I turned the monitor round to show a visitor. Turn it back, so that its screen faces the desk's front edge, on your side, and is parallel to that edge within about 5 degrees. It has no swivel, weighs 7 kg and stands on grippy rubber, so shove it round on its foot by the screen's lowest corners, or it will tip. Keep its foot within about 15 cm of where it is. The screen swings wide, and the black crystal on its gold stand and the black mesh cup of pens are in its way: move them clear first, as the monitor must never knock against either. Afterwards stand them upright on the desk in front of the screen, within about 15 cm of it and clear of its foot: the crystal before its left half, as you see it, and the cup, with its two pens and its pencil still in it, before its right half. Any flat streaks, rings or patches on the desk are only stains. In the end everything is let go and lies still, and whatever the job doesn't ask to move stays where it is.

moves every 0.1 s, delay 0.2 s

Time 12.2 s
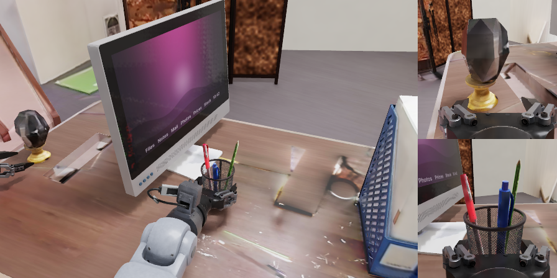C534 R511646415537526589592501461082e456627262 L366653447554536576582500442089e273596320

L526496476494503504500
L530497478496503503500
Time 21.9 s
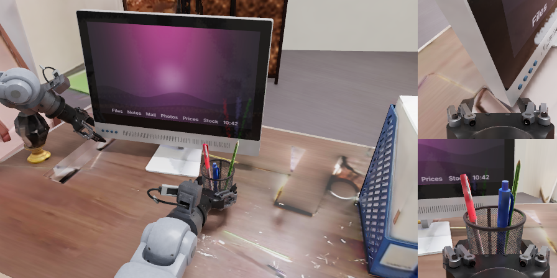C534 R511646415537526589592501461082e456627262 L416652480548577542541522412072e295569423

L503489528506503501500
L503489526505502501500e508488508
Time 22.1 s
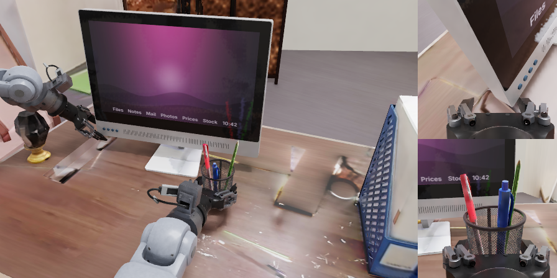C534 R511646415537526589592501461082e456627262 L416652483548577542538525411072e297569424

L503489523505501501500e508486508
L502489518504500500500
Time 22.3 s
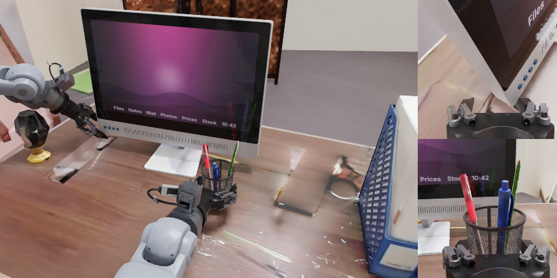C534 R511646415537526589592501461082e456627262 L416652486548577542535527410072e298567425

L503489519504500499500
L503489522505500499500
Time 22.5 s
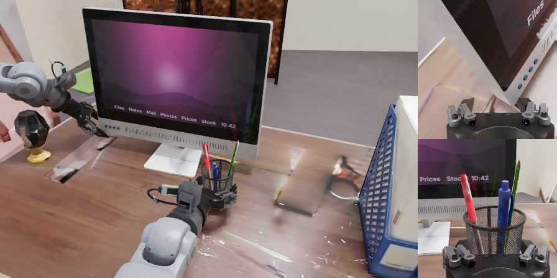C534 R511646415537526589592501461082e456627262 L417652486547578541533528410072e299565426

L503488524505500499500
L503487522505501500500e506489505
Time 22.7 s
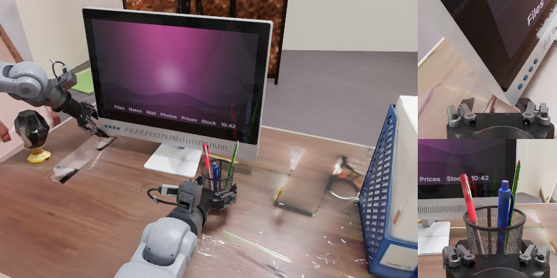C534 R511646415537526589592501461082e456627262 L417652488547578542532529410073e300565426

L503488518504501500500e506487506
L503489514503500499500
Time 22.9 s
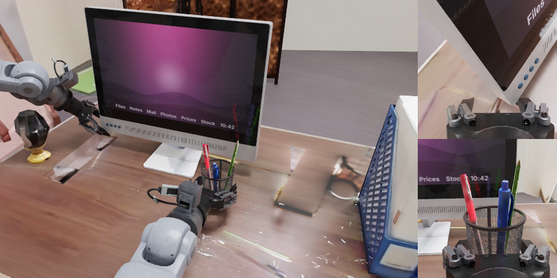C534 R511646415537526589592501461082e456627262 L417652490547577542531530410073e301564427

L503489512503499498500
L503489512503498498500
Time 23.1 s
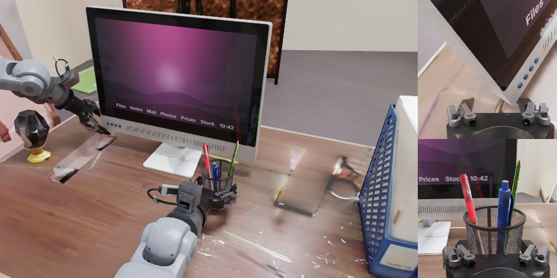C534 R511646415537526589592501461082e456627262 L417652491547578542530531410072e301562428

L503489512503498498500
L503489512503499498500
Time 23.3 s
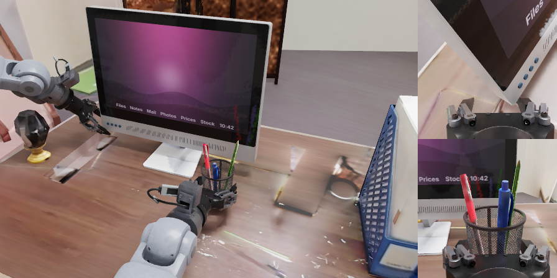C534 R511646415537526589592501461082e456627262 L417652491547578542530530410072e301562428

L503489512503499498500
L503489512503499498500
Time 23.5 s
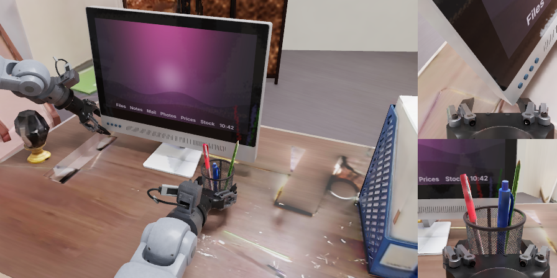C534 R511646415537526589592501461082e456627262 L417652491547578542530530410072e301562428

L503489512503499498500
R494499508500499500500 L498492500502499499500
R489499516 L494496488501500500500
R485500522 L491493475500498498518
R484501522501499500500 L491494465498497497519
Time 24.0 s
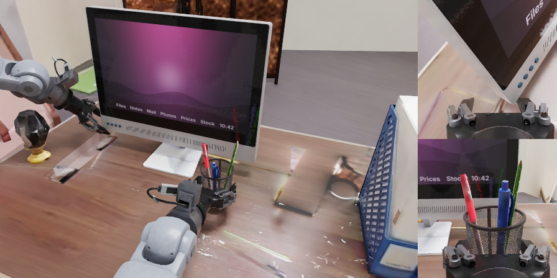C534 R509645418537526589593500462082e456628264 L416650490547577544531532410072e299562427

R486501519 L493495464498498497514
R491506513 L497489467499496494500
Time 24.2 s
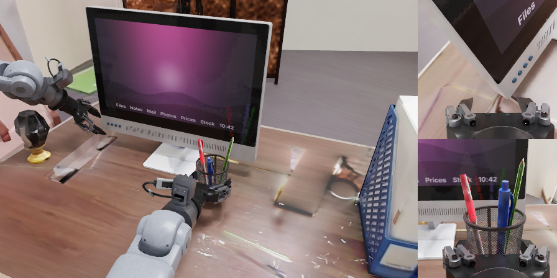C534 R506646422536526590593501463082e455630268 L413649484547576544535530411086e296561425

R494511509 L498484466499493491500e483492489
R496513506 L499485469500494492500e486491491
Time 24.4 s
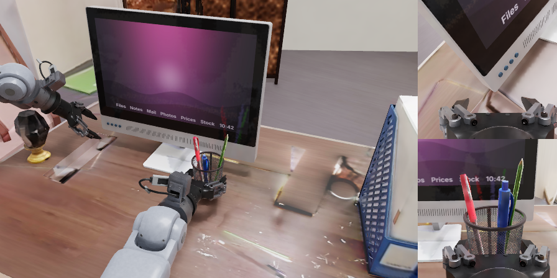C534 R504646425536525590593501463082e455630270 L412647479548575546539529412089e292560422

R498511504 L499488467500494493500
R500509502 L499489464500492491500
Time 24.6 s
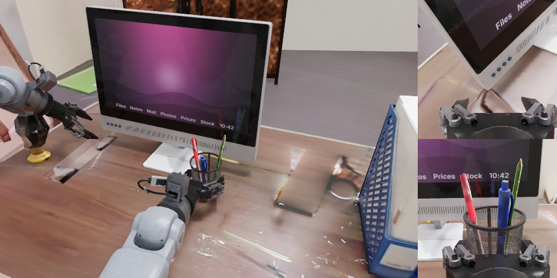C534 R503649426536525590593501463082e454631271 L411643473550571549545526415089e289559420

R500507501 L500494468500494493500
R499503501 L498499467501494493500
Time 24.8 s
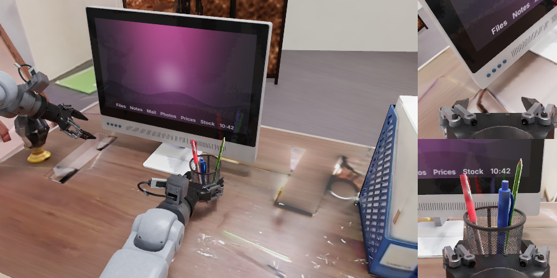C534 R503651426536525590593501463082e454631272 L411640468551567553553524419089e287558419

R498502500 L495499465502491490500
R498502500 L496504469500494494500
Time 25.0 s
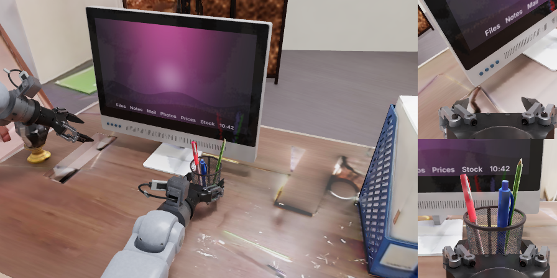C534 R503651427536525590593501463082e454631272 L410638463552563557559522422089e285559418

R499501501 L494506470500494494500
R499501501 L491503470503490490500
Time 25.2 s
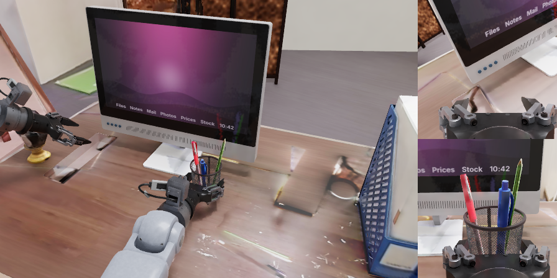C534 R503651427536525590593501463082e454631272 L409639456552561560564519425089e285560417

R498502500 L483512461502490490500
R498502500 L479515464502490490500
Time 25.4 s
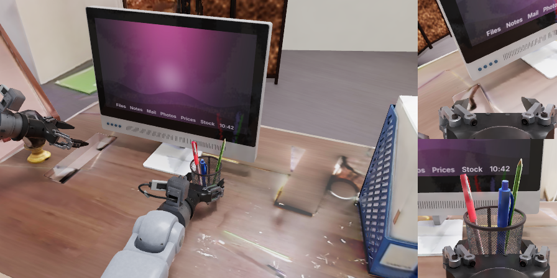C534 R503651427536525590593501463082e454631272 L406638453551554567572517432089e285562417

L485513477501494495500
L482513482501494496500e498515494
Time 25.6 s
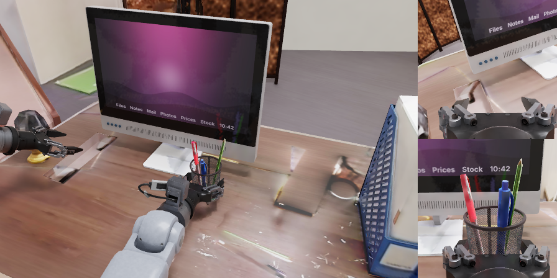C534 R503651427536525590593501463082e454631272 L402640447549547573578513439089e286565417

L474508488504491492500e495516492
L473514485502492494500
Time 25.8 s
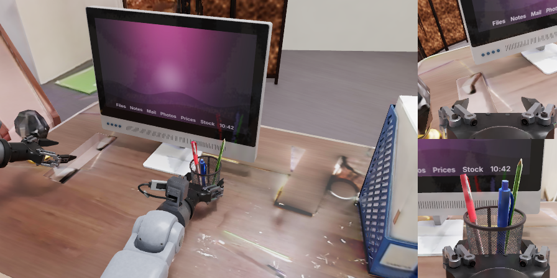C534 R503651427536525590593501463082e454631272 L399641445548544576581511442089e286568416

L471514491502493496500
L468511495503493495500
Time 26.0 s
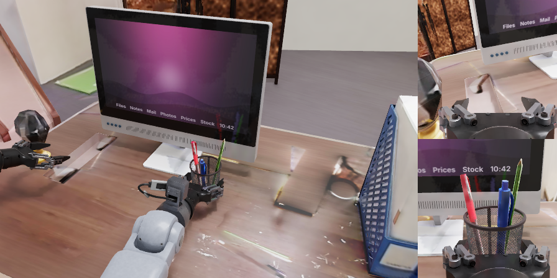C534 R503651427536525590593501463082e454631272 L393643442545540580585508448089e285571415

L462513496503493496500
L475510497502496499500
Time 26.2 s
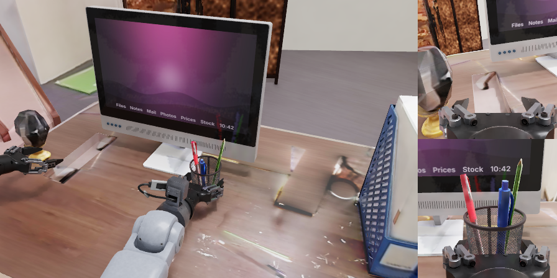C534 R503651427536525590593501463082e454631272 L387644441543536583588505453089e284572414

L476508500502496499500e489502488
L471504503503495497500e486501486
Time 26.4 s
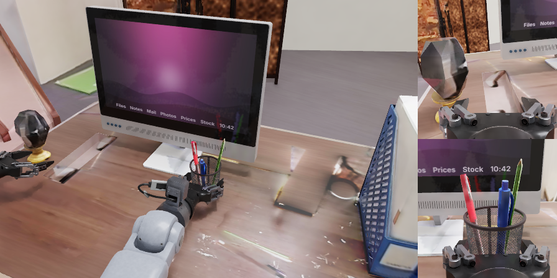C534 R503651427536525590593501463082e454631272 L381646441540534585590505456089e283572412

L465508504502494498500
L475506502502495498500
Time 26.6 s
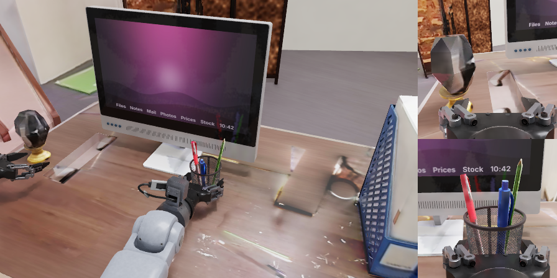C534 R503651427536525590593501463082e454631272 L375647441538531587591503459089e281572410

L481504502502497498500
L484504501501498499500e491499491
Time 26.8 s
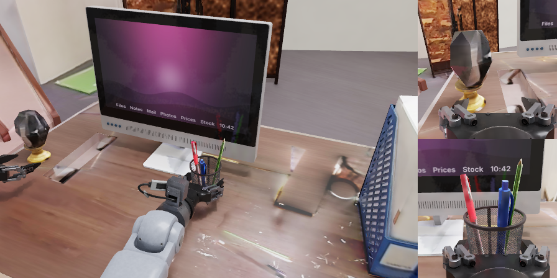C534 R503651427536525590593501463082e454631272 L370647442535529589593502463089e279572409

L484504502501498500500e490499489
L488502502501498499500
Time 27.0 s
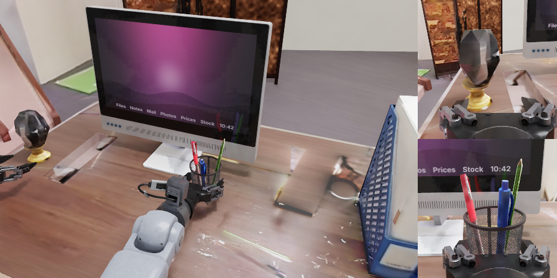C534 R503651427536525590593501463082e454631272 L366648442534528590593502464089e278572407

L490502501
L492501501501499500500
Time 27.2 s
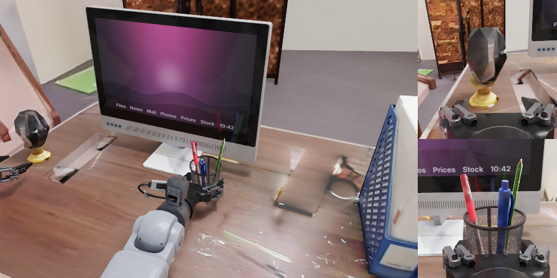C534 R503651427536525590593501463082e454631272 L364649443533527591594501466089e277571406

L492501501
L492502501501499499500e493502491
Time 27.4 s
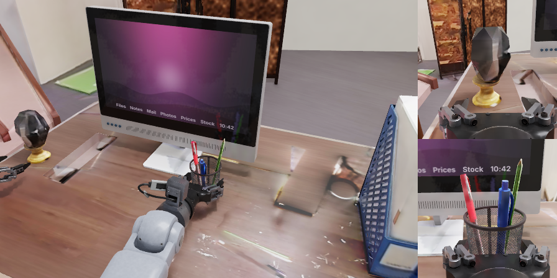C534 R503651427536525590593501463082e454631272 L362649443532526591594501466089e276571406

L492502501e492502489
L494501501
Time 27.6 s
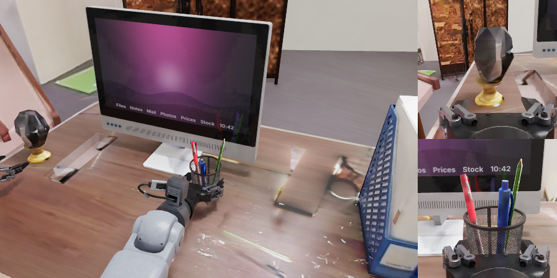C534 R503651427536525590593501463082e454631272 L361649443532525591594501467089e275571404

L499500500
hold
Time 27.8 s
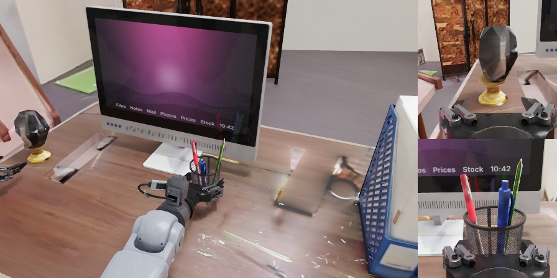C534 R503651427536525590593501463082e454631272 L359649444531525592595501467089e274571403

hold
hold
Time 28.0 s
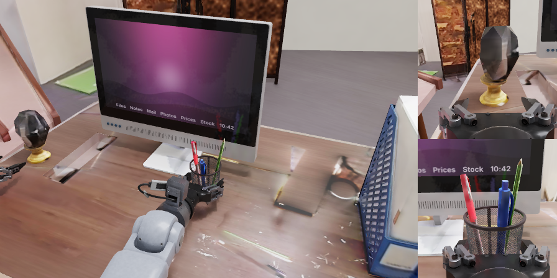C534 R503651427536525590593501463082e454631272 L359649444531525592595501468089e274571403

R500500500500499500514 L505503510
R500500500500499500509 L509506521
R498498491500500499507 L510505529
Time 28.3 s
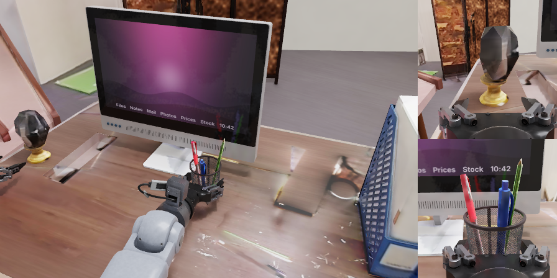C534 R502652427535525590593501463083e454631272 L360650445532526591594501467089e274571403

R495493483 L511505530e500510496
R493493478 L511505530501499499500e500512494
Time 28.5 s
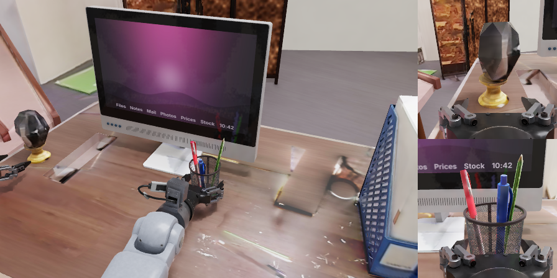C534 R502653425535526590593501464089e453631270 L362651450532526591594501467089e275572403

R493491477 L509506530
R492490477 L509507529
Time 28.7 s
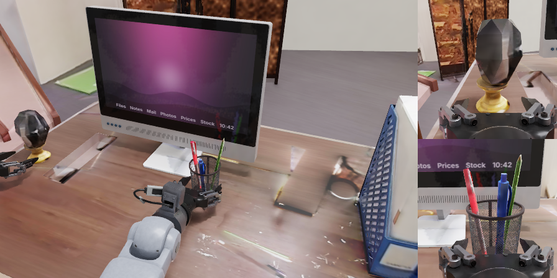C534 R500653421535526590593500464089e452630266 L364652456532525591594500467089e275573403

R492490477 L510505530
R492485477 L508504525
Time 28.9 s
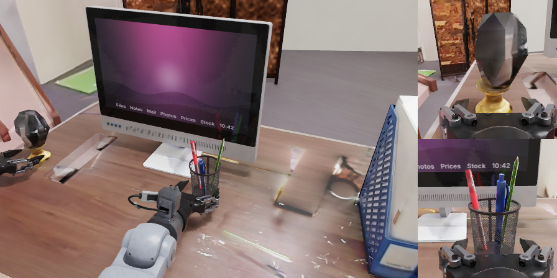C534 R498652416535526590593500464089e451629261 L366654462531525592595500468089e275575403

R493481479 L506503519e501510495
R494480483 L505503514e500510494
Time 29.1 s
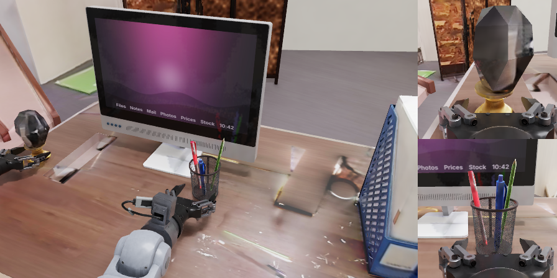C534 R496651411535526590593500463089e450627256 L368655467531525592595500468089e276577403

R497486491 L501503508
R499487493e495498493 L500502503
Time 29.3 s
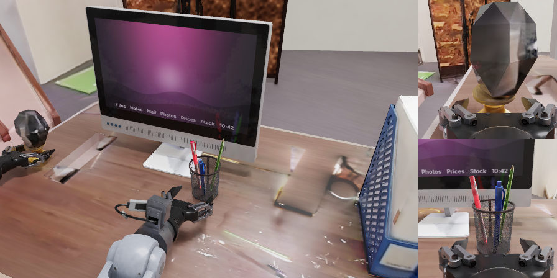C534 R494648407535526590593500463089e449626252 L369656470532524592595500467089e276578402

R500487493e495498493
R499486494
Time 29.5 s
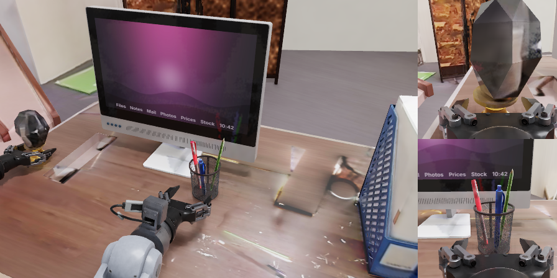C534 R494646406535526590593500463089e449625250 L369656471531524592595500468089e276579402

R499488496
R499489496 Le498504494
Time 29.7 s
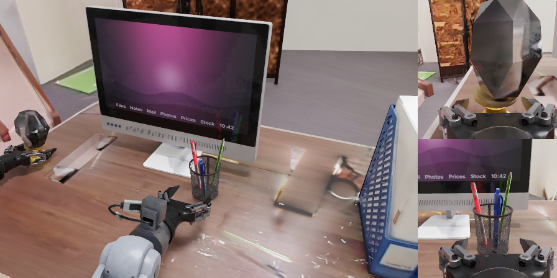C534 R493645404535526590593500463089e448625249 L369656471531524592595500468089e276579402

R500489496 Le497505493
R500489496
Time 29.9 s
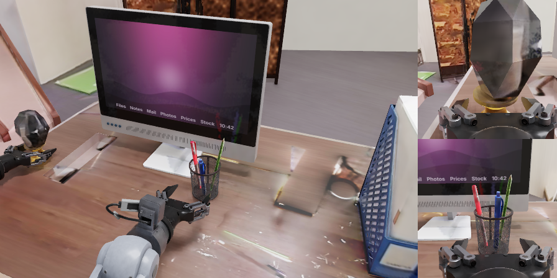C534 R493643403535526590593500463089e448624248 L369656471531525592595500468089e276579401

R500489496
R500492497
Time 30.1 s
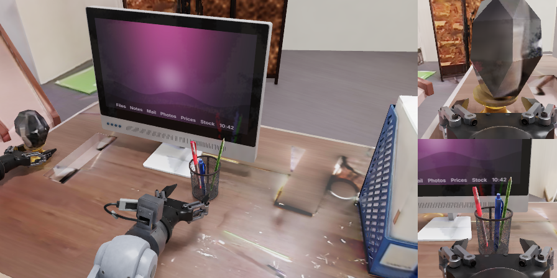C534 R492642403535526590593500463089e447624247 L369656471531525592595500468089e276580401

R501494499 L500499500501500500460
R502495500 L500500500500500500460
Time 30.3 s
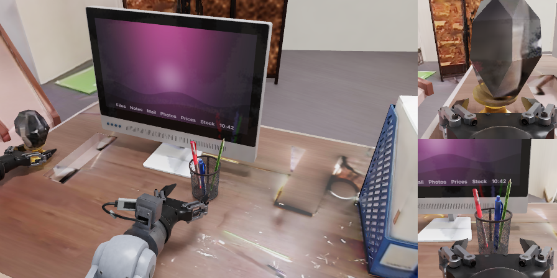C534 R492641402535526590593500464089e447623246 L369656471531525592595500468089e276580400

R502495501 L499501500500500500460
R502495501 L500500500500500500460
